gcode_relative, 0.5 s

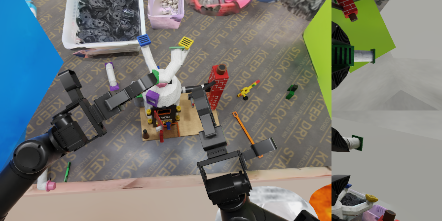R 449 -82 328, 95 26 17, 25 -29 -92, 39. L 468 35 357, 47 -85 23, -48 -3 88, 36. Camera 146 3 873, 42 0 -91, 0 -100 0

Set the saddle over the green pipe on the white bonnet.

T1 G91 G1 X22.0 Y-61.1 Z-27.0 A-10.5 B7.5 C-2.5 S39.5
T2 G91 G1 X7.6 Y23.1 Z-10.8 A11.1 B-4.9 C-6.2 S0.0
